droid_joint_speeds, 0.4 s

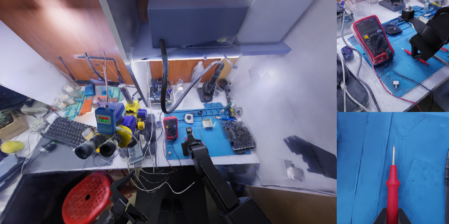R joints 14 6 27 -95 -1 -14 54, 377 -84 20, 42 11 -90, 23 -97 0, 9. L joints -28 -48 -77 123 5 51 11, 192 112 202, 80 -50 -32, -53 -85 0, 100. Torso joints 0. Base. Camera 219 22 654, 51 2 -86, 3 -100 0

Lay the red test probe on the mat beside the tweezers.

[-0.01, 0.00, -0.02, 0.01, 0.00, 0.00, 0.00, 1.00, 0.00, 0.00, 0.00, 0.00, 0.00, 0.00, 0.00, 0.01, 0.000, 0.000, 0.000, 0.000]
